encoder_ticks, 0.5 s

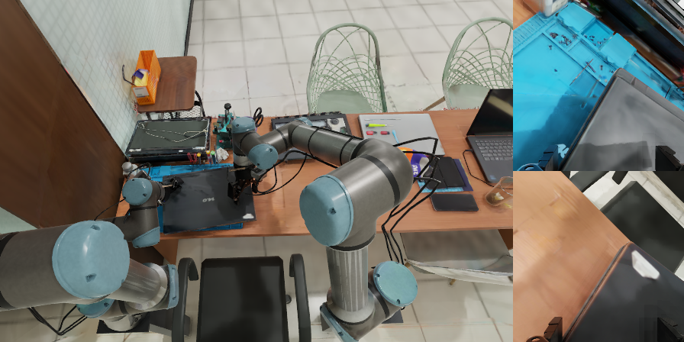R joints 119 -67 102 -107 -79 -16, 351 5 64, -36 3 -93, -64 72 27, 88. L joints -83 -84 -155 -4 86 -215, 377 290 68, 44 -3 -90, 58 -76 31, 88. Camera -165 -41 1070, 53 0 -85, -3 -100 -2
3401,1286,3208,826,1153,1861,88,1101,1090,280,1997,3024,-395,88

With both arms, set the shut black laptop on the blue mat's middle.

3436,1332,3145,833,1169,1893,88,1201,1095,268,1996,2972,-304,88
